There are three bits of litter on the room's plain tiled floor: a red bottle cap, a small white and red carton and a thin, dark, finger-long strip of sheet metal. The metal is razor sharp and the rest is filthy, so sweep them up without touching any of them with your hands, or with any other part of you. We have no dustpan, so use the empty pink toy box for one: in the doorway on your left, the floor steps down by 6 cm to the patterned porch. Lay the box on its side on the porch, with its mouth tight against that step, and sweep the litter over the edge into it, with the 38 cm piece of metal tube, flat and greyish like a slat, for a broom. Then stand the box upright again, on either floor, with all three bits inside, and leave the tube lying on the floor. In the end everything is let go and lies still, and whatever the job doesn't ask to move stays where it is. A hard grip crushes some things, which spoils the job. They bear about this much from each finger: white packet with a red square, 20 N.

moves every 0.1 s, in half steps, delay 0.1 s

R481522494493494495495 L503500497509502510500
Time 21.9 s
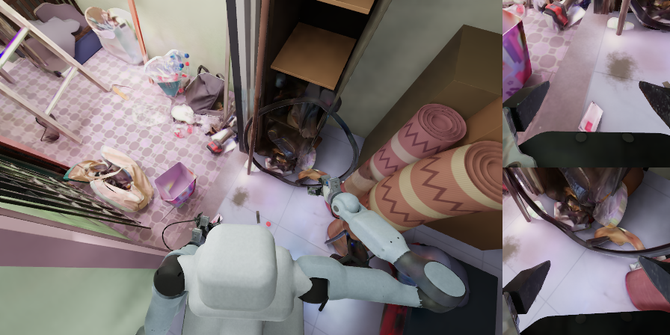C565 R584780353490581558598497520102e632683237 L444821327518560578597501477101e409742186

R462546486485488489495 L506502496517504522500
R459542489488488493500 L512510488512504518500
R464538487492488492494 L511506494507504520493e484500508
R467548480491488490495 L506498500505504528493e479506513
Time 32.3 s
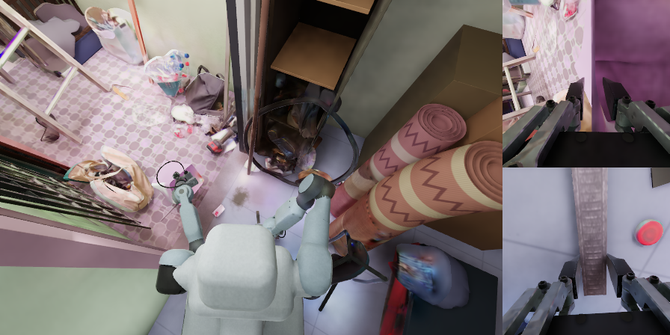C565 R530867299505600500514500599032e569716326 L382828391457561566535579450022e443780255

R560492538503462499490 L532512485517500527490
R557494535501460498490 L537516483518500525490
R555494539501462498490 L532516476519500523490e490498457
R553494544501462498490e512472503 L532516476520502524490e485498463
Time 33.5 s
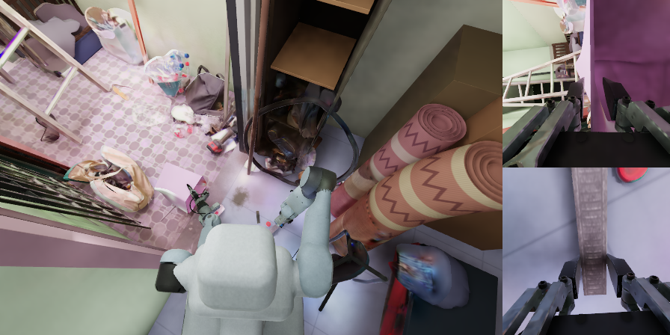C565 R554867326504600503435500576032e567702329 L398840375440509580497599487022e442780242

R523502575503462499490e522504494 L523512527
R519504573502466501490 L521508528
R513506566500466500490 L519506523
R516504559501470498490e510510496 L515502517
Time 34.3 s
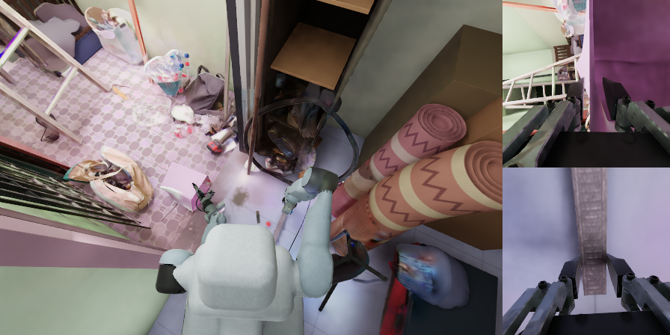C565 R560868348503600506410500544032e569704329 L404845380441507580495599488022e443780251

R481512514499496502490e519522491 L506502507e485500509
R486510512e529520488 L508502508
R487508510 L507502505
R486508507501498503490 L505502504
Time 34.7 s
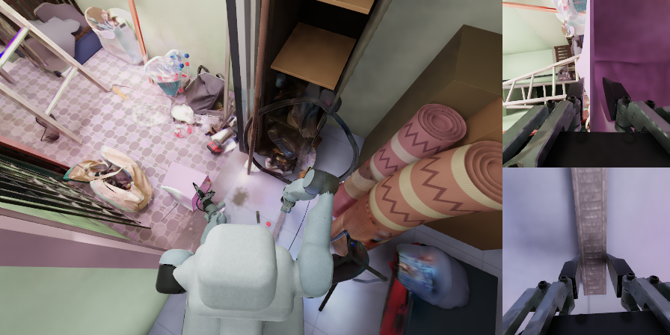C565 R558870350503600505409500542032e571707327 L404846381441506580494599488022e441780253

R490508509 L505502504
R489508506e514514493 L506502502
R488506508500498500490e516516492 L506504502
R491504505 L506504502e489500506
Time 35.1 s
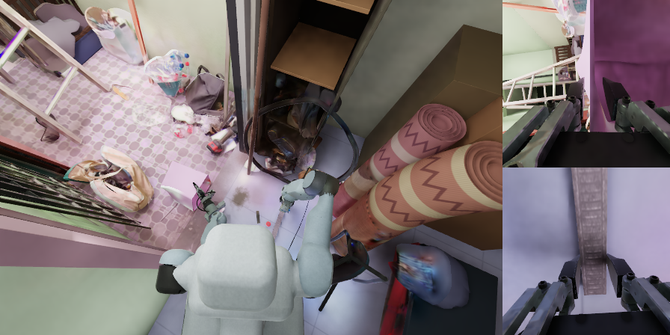C565 R556872351502600506409500540032e571709327 L405846381441506580494599488022e441780253

R494500504 L504502502e488500503
L503502503
hold
hold
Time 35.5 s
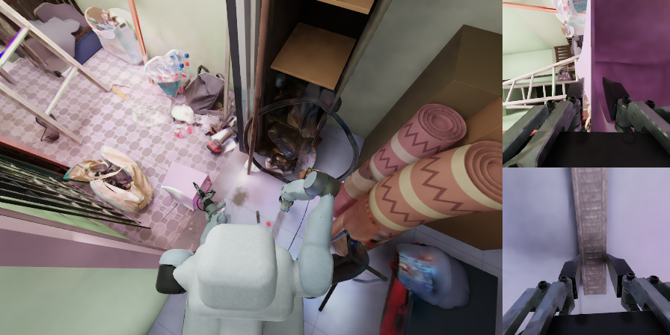C565 R556872351502600506409500540032e572710326 L405846381441506580494599488022e440780254

hold
hold
L508502497499504497490
L514502493498508495490
L515502489496510494490
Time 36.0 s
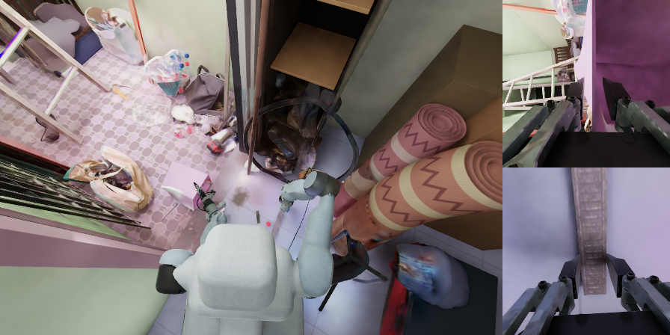C565 R556872351502600506409500540032e572710326 L406846381442507581496599488022e439780253

L517504490496510494490
L516504492498508495490
L516504492
L517504490e492500494
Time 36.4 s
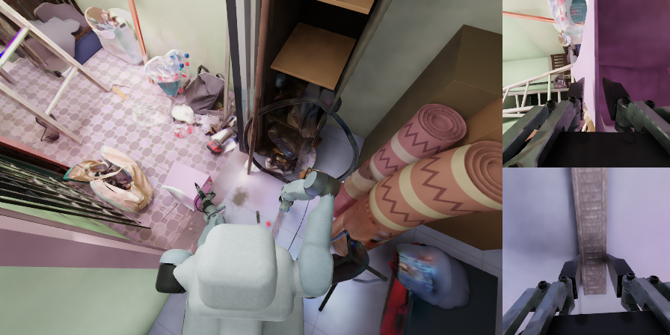C565 R556872351502600506409500540032e572710326 L408846380447511584498599486022e436780248

L517504490e493500497
L514504493
L507504494
L502504494
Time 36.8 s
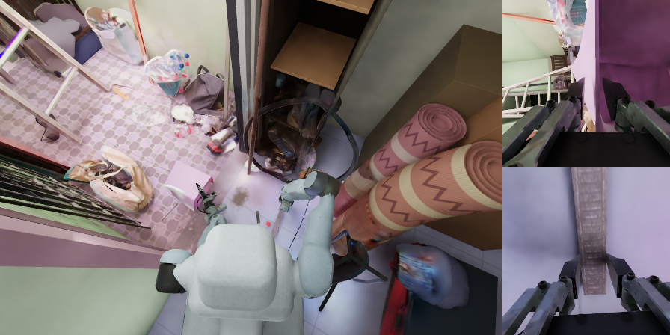C565 R556872351502600506409500540032e572710326 L410846380447511584499599486022e435780247

L502504494
L502504496
L502504496
L502504496
L502504496
R484502480500508500508 L502504496500500500530
R469502461500516500500 L502504496500500500530
R453502472500512500500 L501502498499500502526
R447502493500506500500e497518497 L498494504502500501509
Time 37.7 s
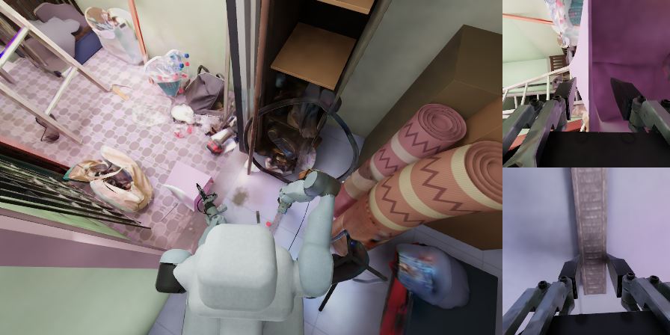C565 R552872348503600506411499546032e572711326 L411848378447511584499599486045e435780246

R444502515e493522497 L530494502498512495500
R444502524 L560496497495522487500
R467502521503500499500 L548494494496518490500
R467502516 L551494502495514487500e473496482
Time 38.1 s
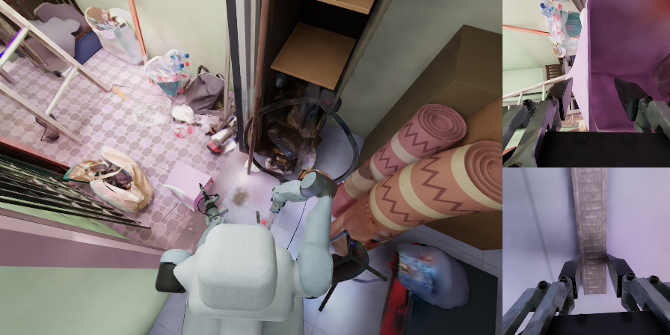C565 R542872351503600507412499548032e570714326 L417848378456517588503598483050e432780242

R467504516502502496500e493522495 L563494511493514480500
R461502520e499524493 L564492514495512481500
R454502522504502502500 L533494505499504476500
R454502526 L506498496502500470500
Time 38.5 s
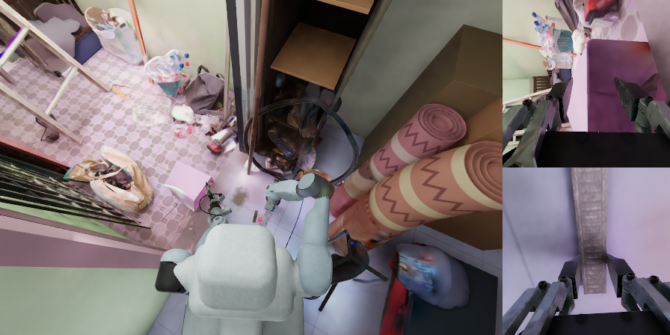C565 R535872354504600508412500548032e568717326 L428848379466526590514596478050e428779239

R444502531503500497500 L497502492502494468500
R444502531 L499504493501492468500e489496491
R444502531503500499500e479534493 L510506496501490468500e493498497
R448502530503500499500e485538489 L516506498499490471500
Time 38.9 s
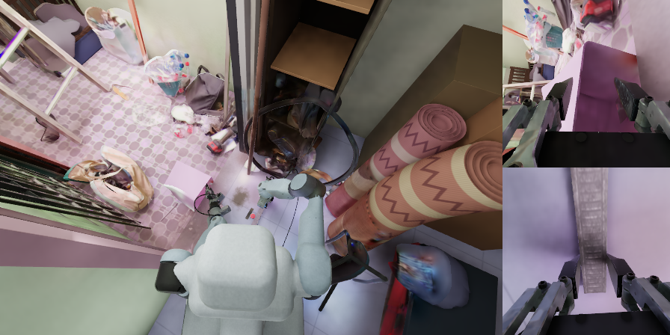C565 R525872360505599510412500547032e560720327 L429850378469533589538590479050e428778236

R443502526503504499500 L526510500497488471500
R442502530 L526512500498486469500
R442502530504500500500 L528514501495484470500e512504512
R448502530e469536487 L532514502495482472500e509504521
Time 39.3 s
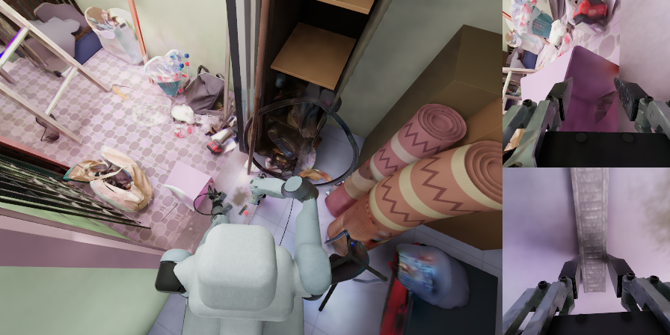C565 R513872366506599512412499547032e555726326 L435854377469543585558579481050e432779236

R469502517503502499521e491534485 L544508510496484474500
R488504503500504500521 L552514507495484472500
R501504498500502500515 L554518505490484472500e529504525
R504502500 L552520505489484474500e519504532
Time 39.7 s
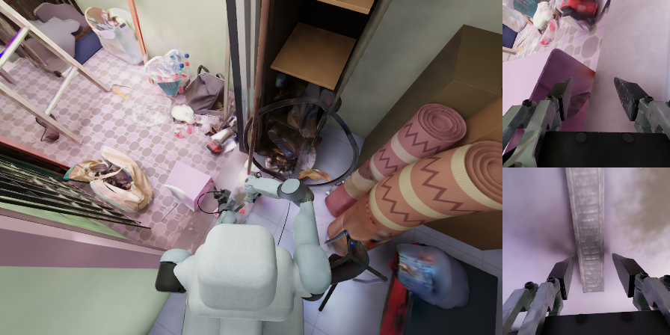C565 R508872369506599513412499548050e553730324 L444857377469554579576564486050e438779239

R508472497e533494499 L559510510492488477500
R511442494e553476503 L560512506491490479500
R503432497 L550512506491492481500e507502529
R521444491499500502510 L550508506492494484500
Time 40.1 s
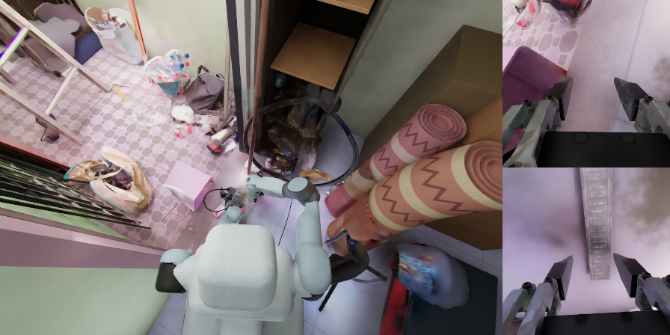C565 R511865369507599513412500548051e559727324 L456861377473564572587549489050e442780245

R546456484500500500510 L558508507492496484500
R562464483499500497507e571476491 L563508505490496483500e497500538
R556466480498498499510e569478486 L563504505489500485500
R552466479499500502509 L566502508488504486500
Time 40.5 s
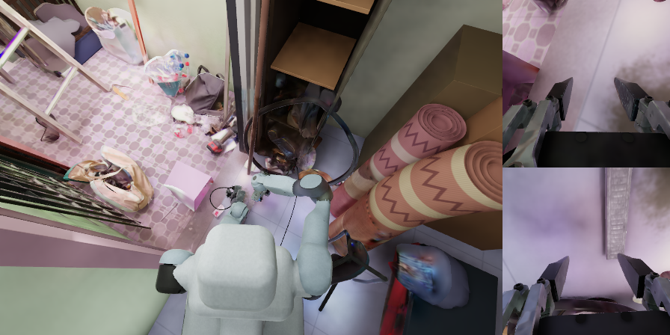C565 R520857367507599513412500548062e571720324 L468863377479573566592536489050e443780251

R555468482499500502506 L568504505487502484500
R557468483500500500510 L567498506488506486500
R562466483500498500509 L568496505488510488500
R558466481500498500506 L566498504487510486500e453492571
